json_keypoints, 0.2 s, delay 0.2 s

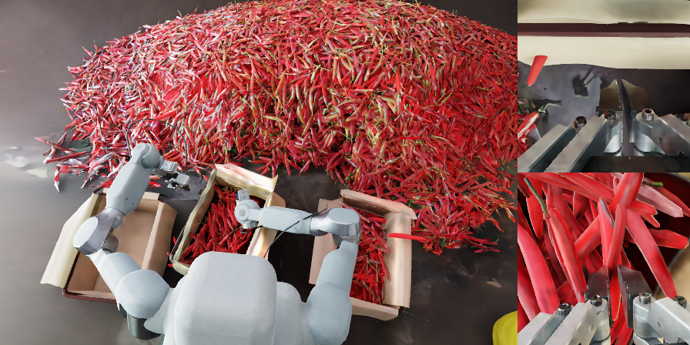R 421 42 162, 25 7 -97, 28 -96 0, 9. L 483 312 229, -9 -39 -92, -98 22 0, 4. Camera 33 -37 1537, 40 3 -92, 10 -99 2
{"right": {"points": [390.9, 32.7, 277.8, 416.7, 55.4, 162.0, 424.8, 27.8, 162.0]}, "left": {"points": [493.7, 358.8, 339.5, 471.7, 314.8, 229.4, 495.3, 309.5, 229.4]}}

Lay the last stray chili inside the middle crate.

{"right": {"points": [390.9, 32.6, 277.4, 417.1, 53.4, 161.5, 424.1, 29.3, 161.4]}, "left": {"points": [494.1, 359.3, 340.0, 473.4, 315.7, 229.6, 494.4, 311.0, 229.7]}}
